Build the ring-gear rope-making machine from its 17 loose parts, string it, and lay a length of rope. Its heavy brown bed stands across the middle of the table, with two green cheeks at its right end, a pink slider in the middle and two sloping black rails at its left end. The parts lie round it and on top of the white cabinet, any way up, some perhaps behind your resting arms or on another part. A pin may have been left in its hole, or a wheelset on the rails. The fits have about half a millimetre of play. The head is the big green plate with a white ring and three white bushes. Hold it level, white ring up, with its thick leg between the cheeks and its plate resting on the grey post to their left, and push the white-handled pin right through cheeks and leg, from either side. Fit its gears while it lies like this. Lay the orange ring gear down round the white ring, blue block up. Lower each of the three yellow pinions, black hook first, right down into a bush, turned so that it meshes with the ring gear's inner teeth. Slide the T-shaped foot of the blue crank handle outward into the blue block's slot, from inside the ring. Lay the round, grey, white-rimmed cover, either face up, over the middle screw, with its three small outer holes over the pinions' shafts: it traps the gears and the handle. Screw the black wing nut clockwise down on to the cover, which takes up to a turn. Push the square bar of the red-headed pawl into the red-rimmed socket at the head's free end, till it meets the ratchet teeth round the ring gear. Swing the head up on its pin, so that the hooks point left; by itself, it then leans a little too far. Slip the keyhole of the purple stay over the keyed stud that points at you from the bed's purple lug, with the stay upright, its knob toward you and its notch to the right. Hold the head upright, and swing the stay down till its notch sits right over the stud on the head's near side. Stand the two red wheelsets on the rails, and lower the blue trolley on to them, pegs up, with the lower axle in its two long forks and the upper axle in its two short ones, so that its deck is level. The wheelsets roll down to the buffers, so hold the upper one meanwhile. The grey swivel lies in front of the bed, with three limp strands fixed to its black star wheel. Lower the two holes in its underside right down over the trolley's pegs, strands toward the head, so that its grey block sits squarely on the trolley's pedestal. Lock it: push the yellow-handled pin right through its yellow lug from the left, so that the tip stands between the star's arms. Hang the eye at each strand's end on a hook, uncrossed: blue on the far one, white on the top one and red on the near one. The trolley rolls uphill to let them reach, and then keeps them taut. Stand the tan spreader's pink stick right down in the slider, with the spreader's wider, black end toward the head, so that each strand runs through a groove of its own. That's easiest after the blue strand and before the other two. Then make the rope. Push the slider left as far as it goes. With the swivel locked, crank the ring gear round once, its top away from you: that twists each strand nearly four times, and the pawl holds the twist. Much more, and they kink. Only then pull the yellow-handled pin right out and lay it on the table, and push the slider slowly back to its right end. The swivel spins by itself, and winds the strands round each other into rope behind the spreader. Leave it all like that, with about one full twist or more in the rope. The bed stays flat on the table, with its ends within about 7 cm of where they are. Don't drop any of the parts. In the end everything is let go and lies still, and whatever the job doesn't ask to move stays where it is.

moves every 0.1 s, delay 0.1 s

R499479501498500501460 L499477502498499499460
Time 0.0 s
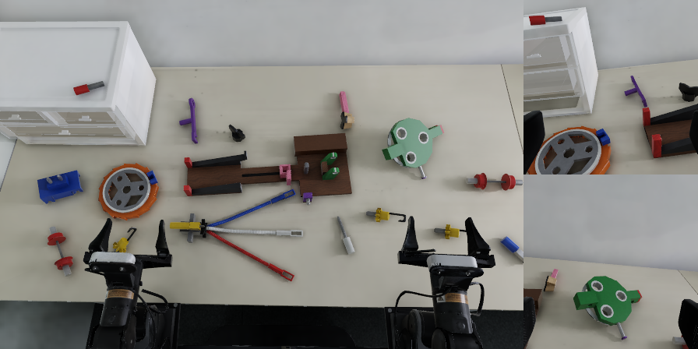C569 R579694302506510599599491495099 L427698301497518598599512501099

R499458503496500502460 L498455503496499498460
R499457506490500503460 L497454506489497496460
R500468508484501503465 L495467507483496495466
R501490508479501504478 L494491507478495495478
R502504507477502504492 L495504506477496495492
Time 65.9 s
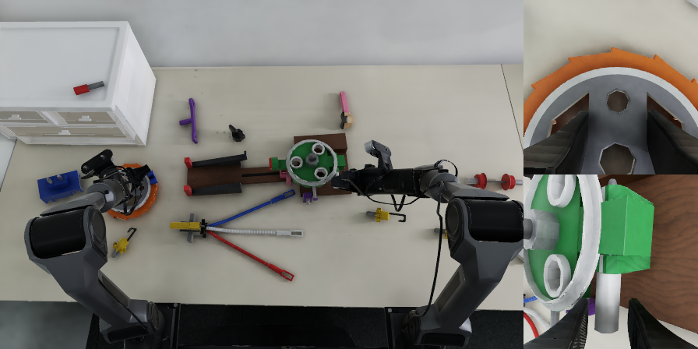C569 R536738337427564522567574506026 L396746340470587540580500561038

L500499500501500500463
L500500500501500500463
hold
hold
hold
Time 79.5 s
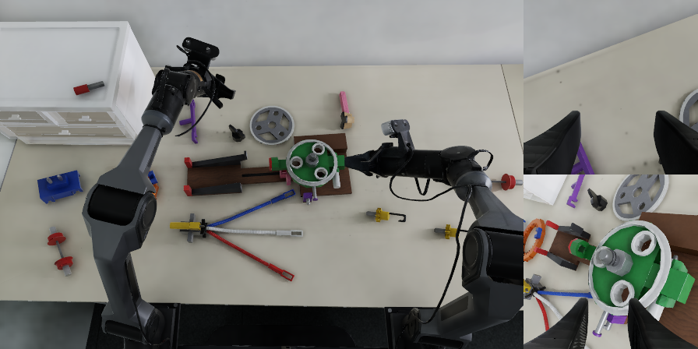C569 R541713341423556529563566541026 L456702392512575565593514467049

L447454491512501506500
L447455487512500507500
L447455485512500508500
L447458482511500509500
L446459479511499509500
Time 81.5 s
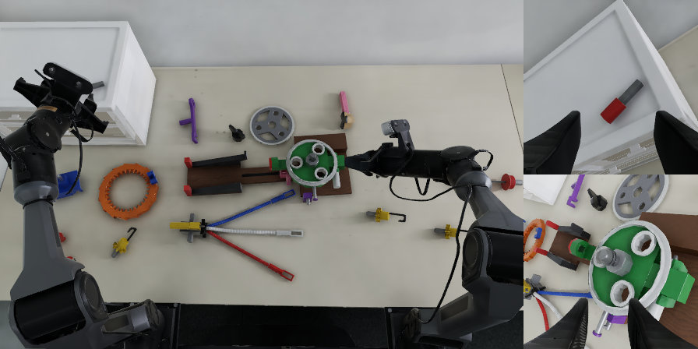C569 R541713341423556529563566541026 L396671361486557581580555475049

L476518488497496501500
L480521491497496499500
L481527492495496497500
L479535491493496496500
L482529494495496497500
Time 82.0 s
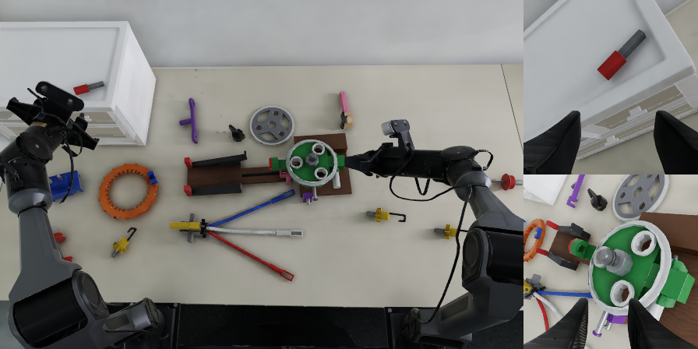C569 R541713341423556529563566541026 L388680355483563576581553474049

L486533495494497495500
L487538495493496493500
L486544494491496492500
L489535495493497494500
L491536494493497493500
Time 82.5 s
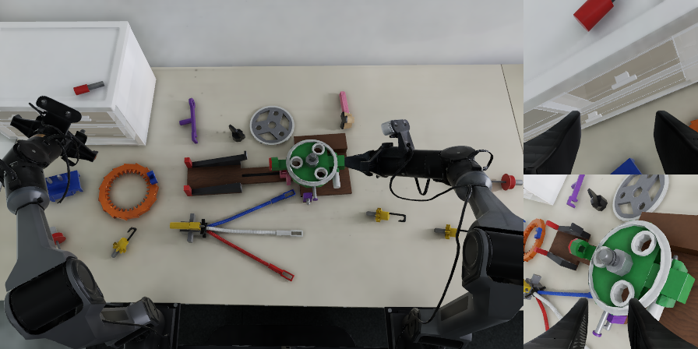C569 R541713341423556529563566541026 L384693352485571568585545472049

L492540493492496492500
L492547491490496490500
L494537493492497492500
L495536491493497491500
L496539489492496491500
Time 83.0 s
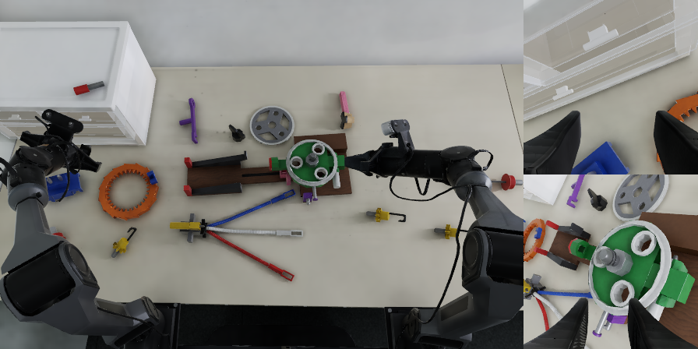C569 R541713341423556529563566541026 L382707349489579560589534471049

L496546486491495489500
L497537489492496491500
L498536487492496491500
L500538486492496490500
L500542483491496489500
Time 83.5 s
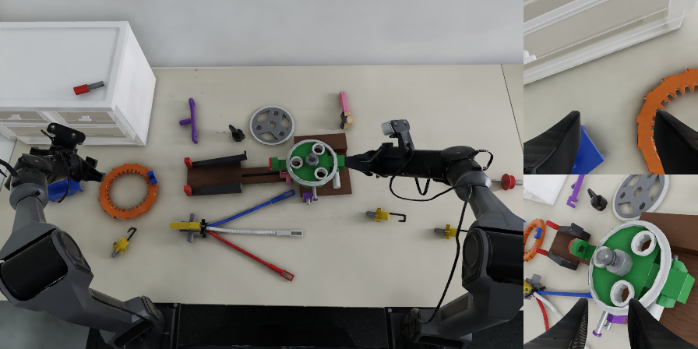C569 R541713341423556529563566541026 L381720344496586552593522472049

L501535486493497491500
L501530487494497492500
L502526488494497492500
L502525488494497492500
L502522489495497493500
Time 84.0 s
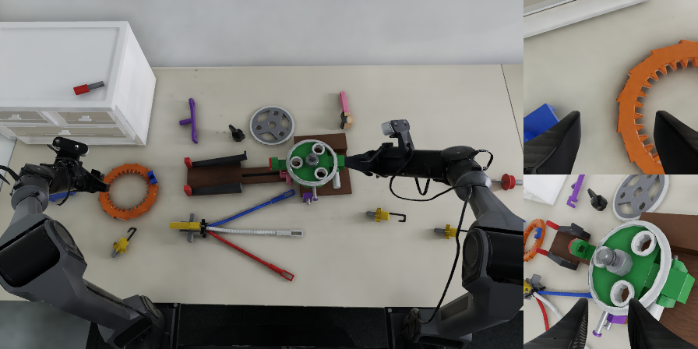C569 R541713341423556529563566541026 L382731339502590544596510474049

L502520490496497494500
L502517492497497495500
L501515493497498495500
L500514494497498496500
L500514493497498496500
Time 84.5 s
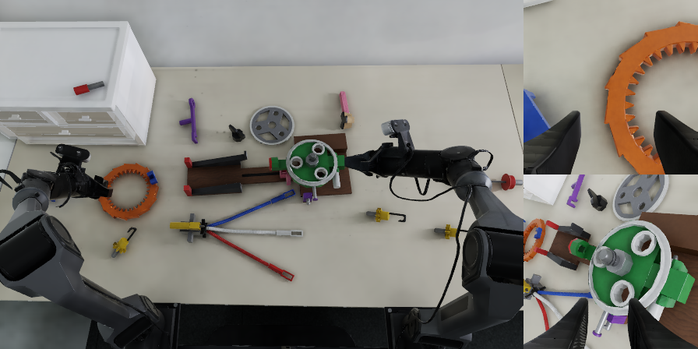C569 R541713341423556529563566541026 L383736336506591541597504476049

L501514493497498496500
L501512494497498496500
L500510496498498497500
L500507497498498497500
L500506497499499498500
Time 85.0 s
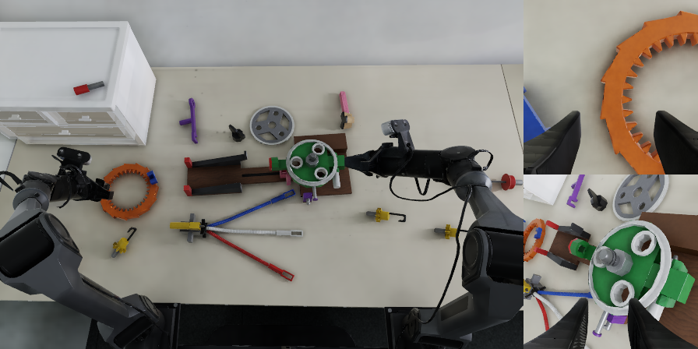C569 R541713341423556529563566541026 L383739335508592539597502476049

L500506497
L500506497
L500505498
L500503499
hold
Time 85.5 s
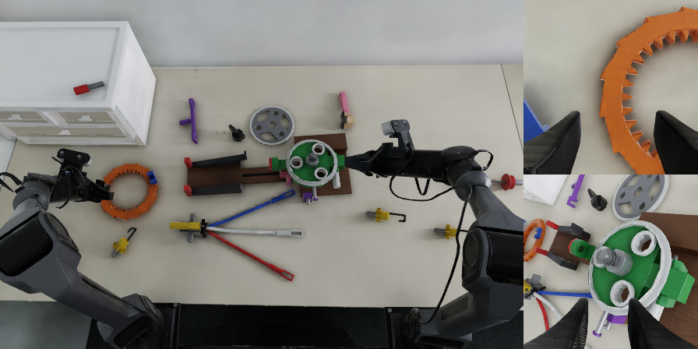C569 R541713341423556529563566541026 L383740335509592538597500477049

hold
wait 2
L501508503499500499500
L502514506
L501516509499500500500
L499508509
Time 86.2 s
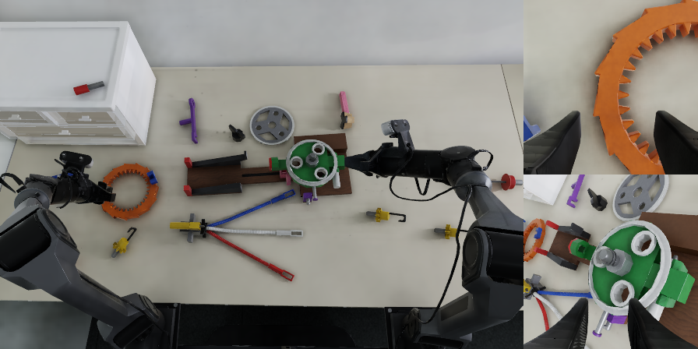C569 R541713341423556529563566541026 L384744334511593536597497478049

L498505510
L497504510501500503500
L497506510501500503500
L497506510
L497504509502500502500
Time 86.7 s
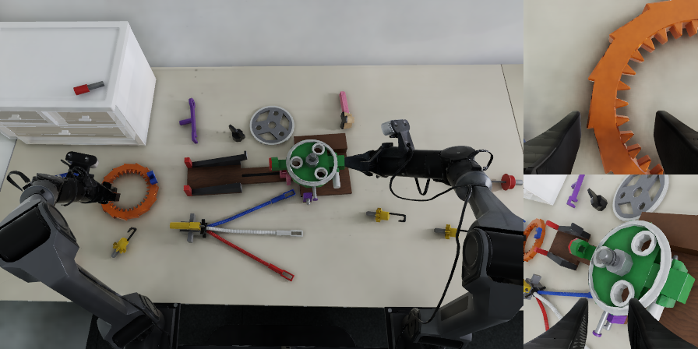C569 R541713341423556529563566541026 L385748335511593535597496478049

L497503510502500502500
L497504510502501502500
L497502509502501503500
L497500507502501503500
L497498506502500503500
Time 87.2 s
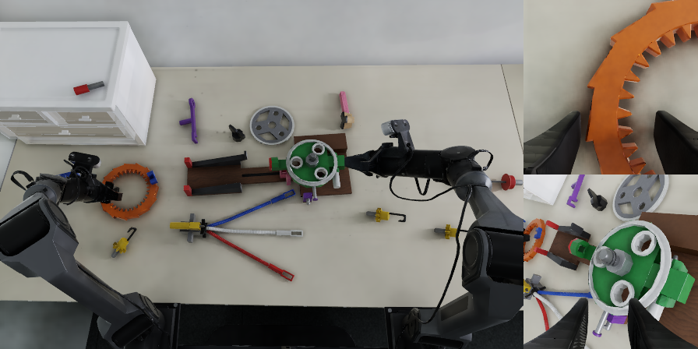C569 R541713341423556529563566541026 L385750337512593535597496478049

L497498505
L498498505
L498498504
L499498504
L498498503
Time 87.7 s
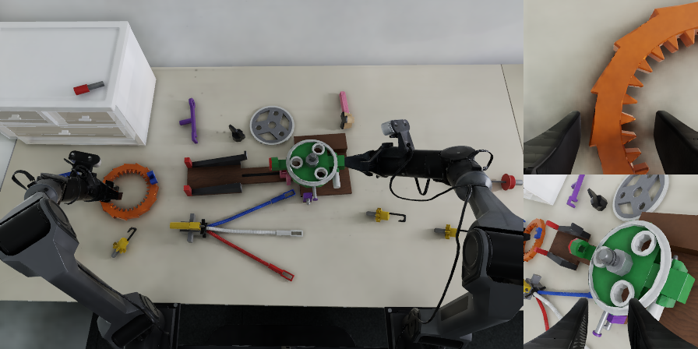C569 R541713341423556529563566541026 L384750338510593536597498478049

L498499502
L499499501
hold
L500499501500500500460
L500499501500500500460
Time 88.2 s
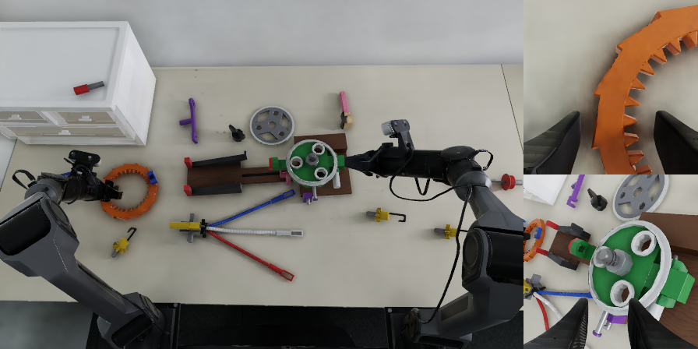C569 R541713341423556529563566541026 L384750338509593536597499478042

L500499500500500500466
L500500500500501500472
L500500500500501500472
L500500500500500500472
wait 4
R508497488497501493500 L500488500
R516494475494502487500 L500477500
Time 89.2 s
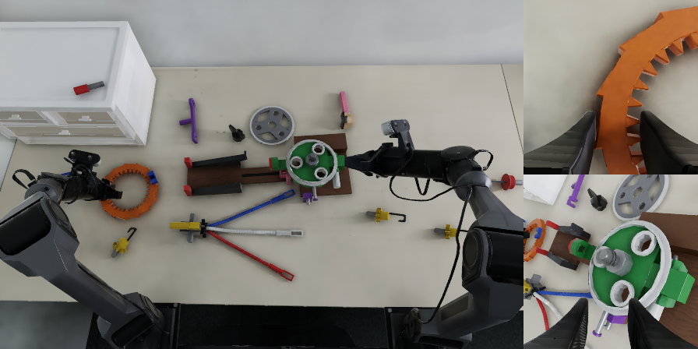C569 R541713341423557529564566541026 L384750338509593537597499478029

R515494476495503487500 L500477500
R518496476496505486500 L503469500
R522497478497507485500 L505462499
R523497478497508485500 L506460499
R524497480498509485500 L518464499499499497490
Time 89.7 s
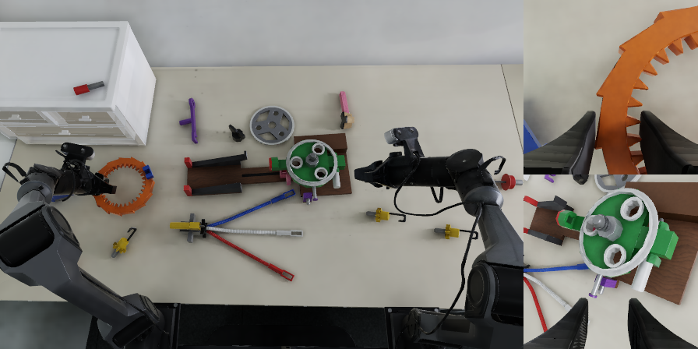C569 R547710331435571527575555535026 L384739339508593537597500477029

R525497482499510486500 L529470499498498496490
R526496483500511486500 L538473498498497495490
R519498489500508490500 L529481498498498496490
R521497490501509490500 L530485495498497496490
R523496490502510489500 L534486492497497496490
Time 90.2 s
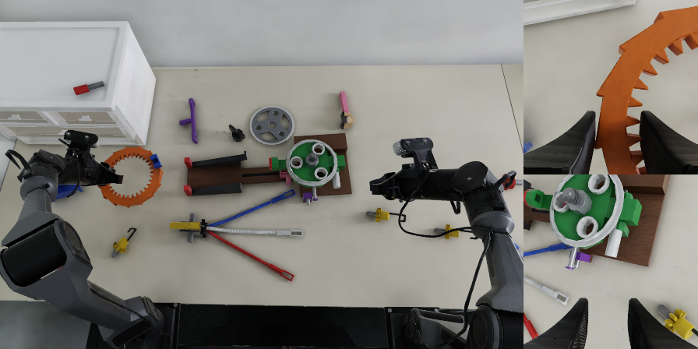C569 R555708324451582530587542527026 L393728340511593536598497479029

R526494488503512487500 L541483491497496495490
R521496492503509490500 L532487492498497496490
R521495492503510491500 L532488495498498496490
R522494492504510491500 L535488498498499497490
R526492491505512489500 L541486500497499497490
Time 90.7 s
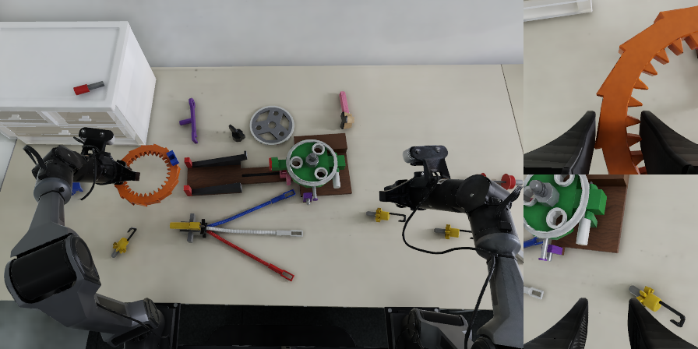C569 R562705320466587536594529518026 L407722339514593535598493481029

R520494494505509492500 L530489498498499497490
R521493494506510492500 L530489503498501498490
R522491493507511492500 L532487509499502499490
R526489492507513490500 L537485514499503499490
R521491495506510492500 L528489510
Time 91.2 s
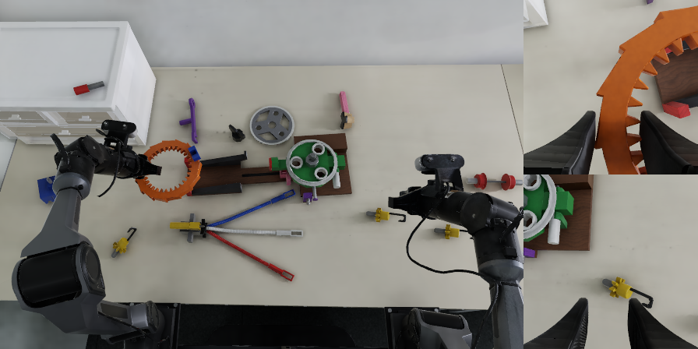C569 R570702316481588544598518507026 L421718340517593531597490479029

R520491496507510493500 L528492511499503500490
R521489495508510493500 L531494513499504500490
R524487493509512492500 L537492516499505500490
R519489495508509493500 L527494512499503500490
R519489495508510493500 L527495512499503500490
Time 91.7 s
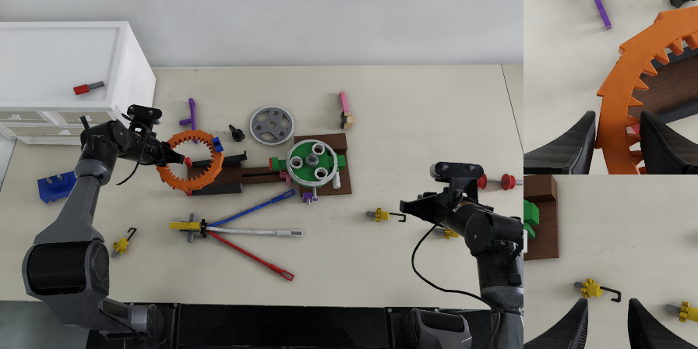C569 R577698313496586552600508495026 L434714346519594530595490472029

R520487495510510493500 L531495513499504501490
R523484494511511493500 L537495516499505501490
R517487496509508494500 L529495511500504501490
R510492499506505497500 L529496510500504501490
R506496501504503498500 L532497511500504501490
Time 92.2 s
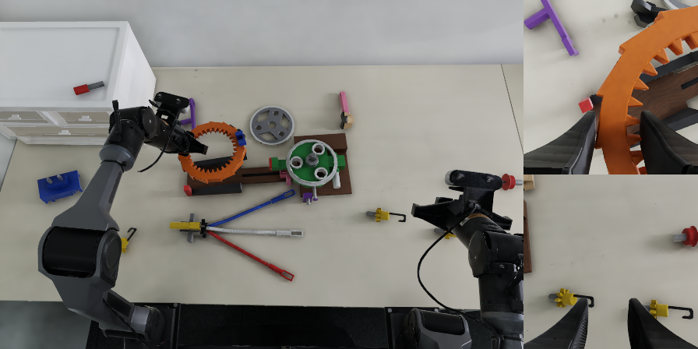C569 R584694310509581558599500484026 L447713352519594528593491465029

R503498502504502499500 L538497514500505501490
R502498502503501499500 L529497510500503500490
R502498502503501499500 L529498508500504500490
R501497502 L533498507501504501490
R501498501 L540497509501505501490
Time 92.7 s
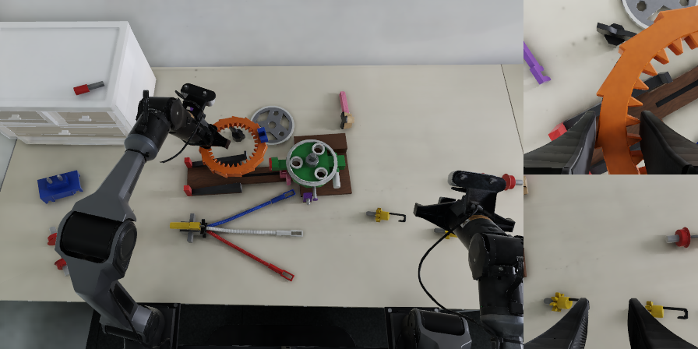C569 R585694310511580560598499482026 L460712356520594527590492458029

L530497506501503501490
L530498504501503501490
L533498504501504501490
L540498505501505501490
L531498503501503500490
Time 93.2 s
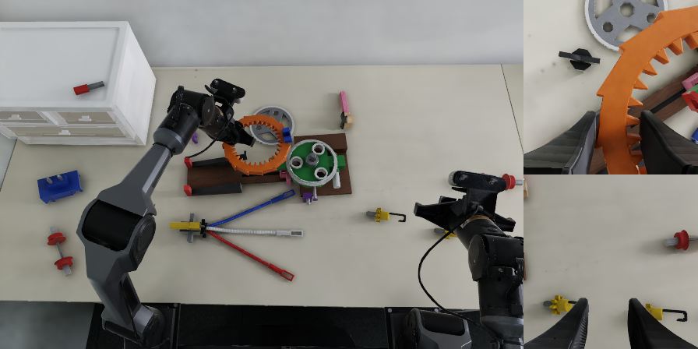C569 R585693310512579560598499482026 L475712359521594526587495451029

L531498500501503500490
L534498499501503500490
L540497499502504501490
L531498499502503500490
L531500498502503500490
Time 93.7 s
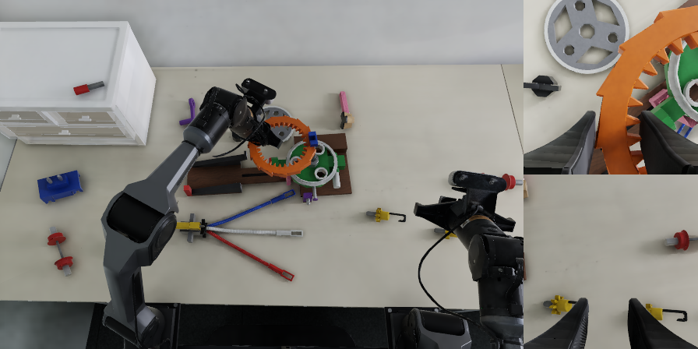C569 R585693310512579560598499482026 L490713359522594526583496445029

L533503498502503500490
L537504498502503500490
L530502497
L521510501
L512515505
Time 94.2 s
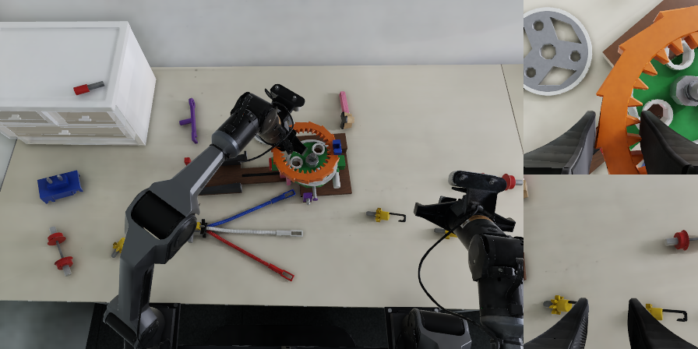C569 R585693310512579560598499482026 L503716357523594526580497440029

L509518508
L509515509
L509508507503500499490
L507505506503500498490
L505503506503500498490
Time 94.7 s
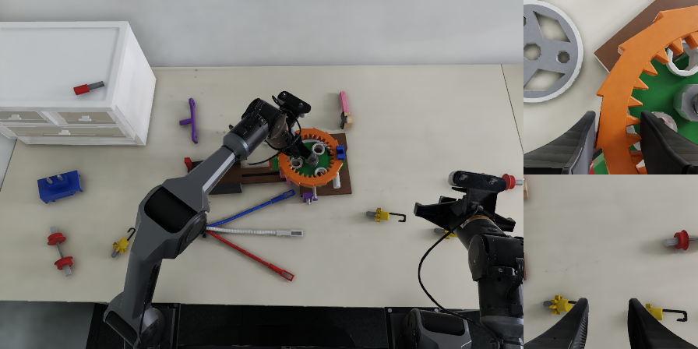C569 R585693310512579560598499482026 L506724358521595524580497440029

L503504505503499498490
L501506503
L501508502
L501507503
L502505503
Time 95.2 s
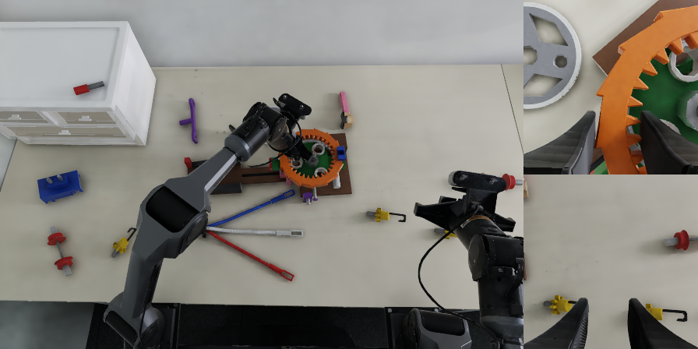C569 R585693310512579560598499482026 L507727358522594526580498440029

L501502503
L501500503
L501498502
L501498502
L501498502
L501498502
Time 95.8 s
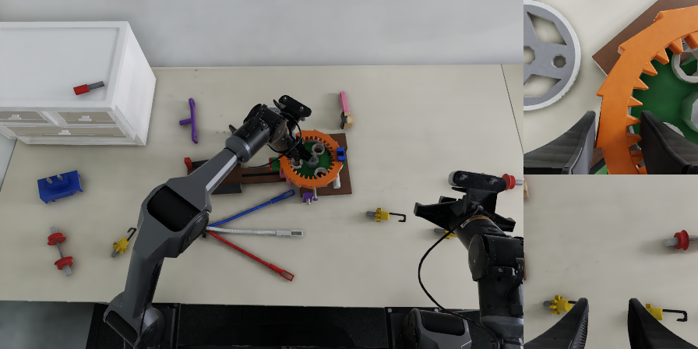C569 R585693310512579560598499482026 L507728359522594526580498440029

L501498502
L501498501
L500497501
L500498501
L500498500
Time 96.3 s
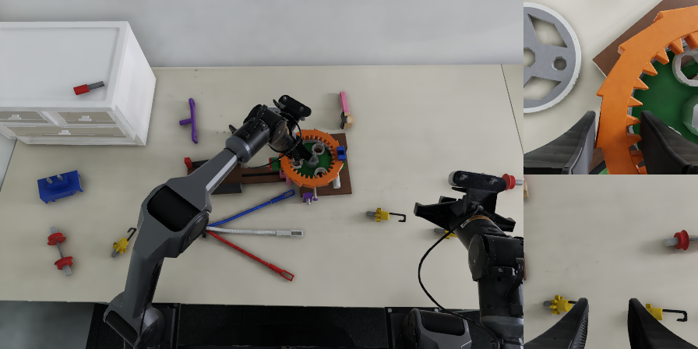C569 R585693310512579560598499482026 L507728359523594527581498441029

L500498500
L500498500
L500498500
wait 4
L501502500
L502504500
L503506500501501500490
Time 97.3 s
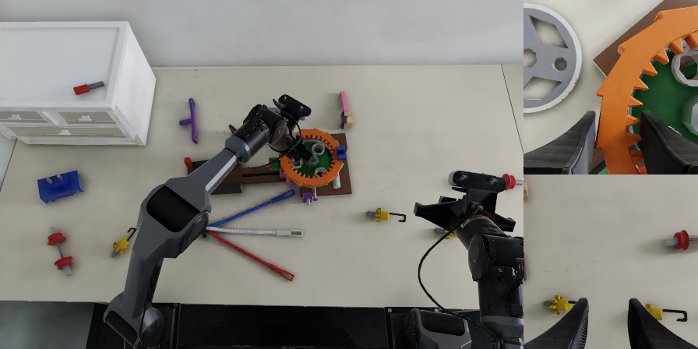C569 R585693310512579560598499482026 L507728359523593527581498441029

L504508499
L503507499
L501505499
L500505500
L500505500
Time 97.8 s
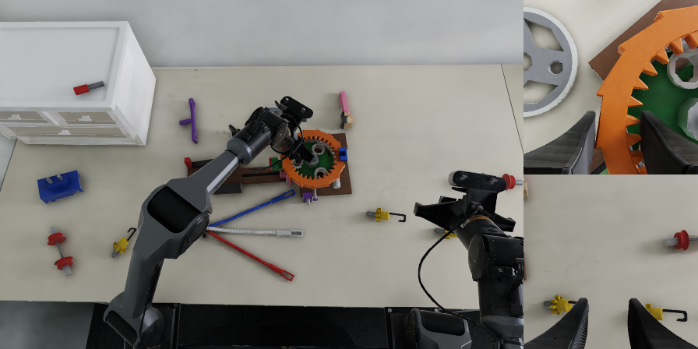C569 R585693310512579560598499482026 L508729359523593528580498440029

L500504500
L500504500
L500504500
L500503500
hold
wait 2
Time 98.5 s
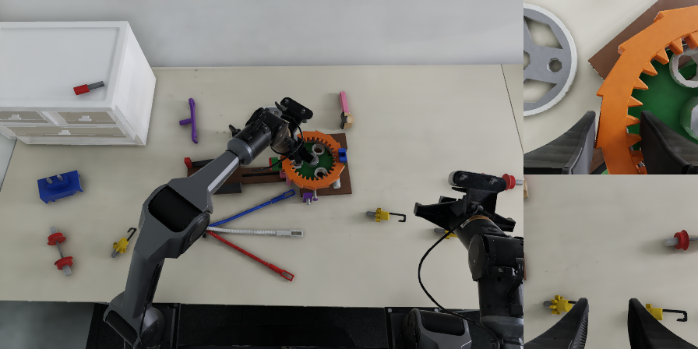C569 R585693310512579560598499482026 L508730359523593528580498440029

hold
L500502501
L500504501
L500505501
L500506500
L499507499
L499507499
L499506499
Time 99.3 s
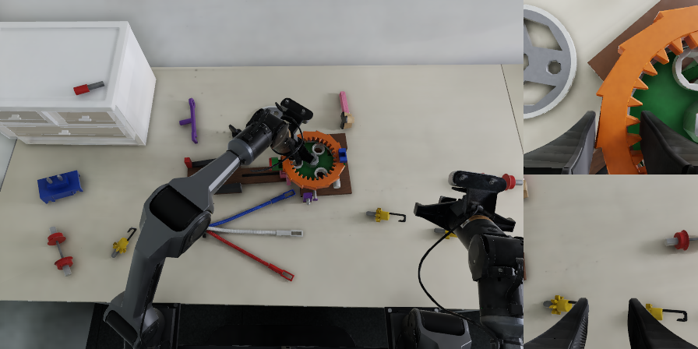C569 R585693310512579560598499482026 L508731359523593528580498440029

L499505499
L499505499
L499505499
L500505500
L500503500
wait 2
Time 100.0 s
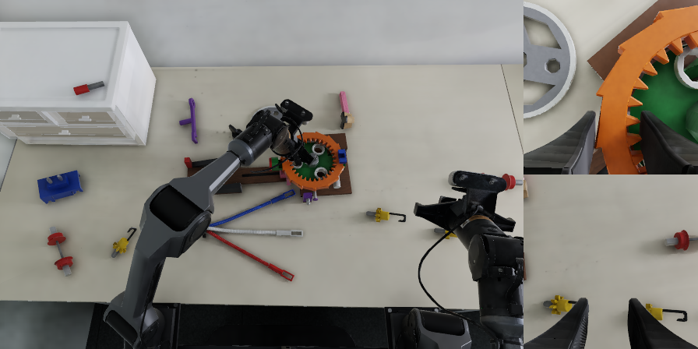C569 R585693310512579560598499482026 L508732359523593528580498440029

L499501500500500500514
L499501500500500500510
L500501500500500500508
L499502498
L498502498
L498502498
L499501499
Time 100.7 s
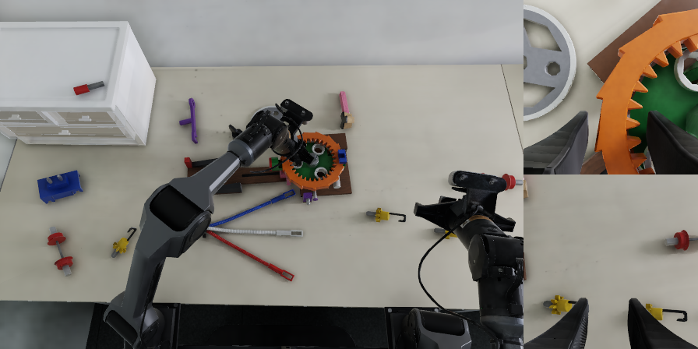C569 R585693310512579560598499482026 L508732359523593529580498440039

hold
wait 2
R503508502496496495517 L495488495
R507516503491491490517 L492475491
R510519503489489488509 L482467492500498500500
R510521503488489488500 L475462496501496499500
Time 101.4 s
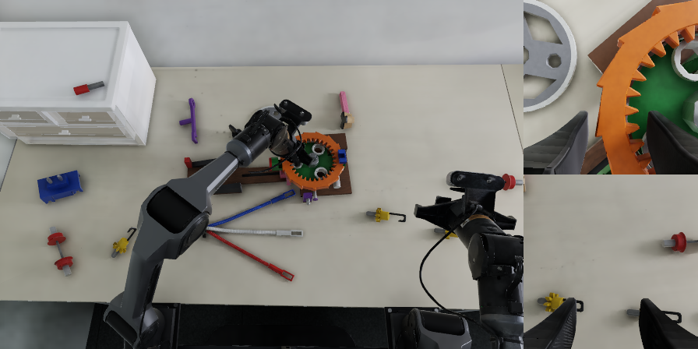C569 R586695310513580559599494487042 L507729357523593528580498440039

R509520503488490489500 L470464498502495499500
R510519503489491490500 L464469500502493499500
R510519502489491490500 L462472500502493499500
R509518502489490490500 L461473501502492499500
R507514501492493493500 L472481501502494499500
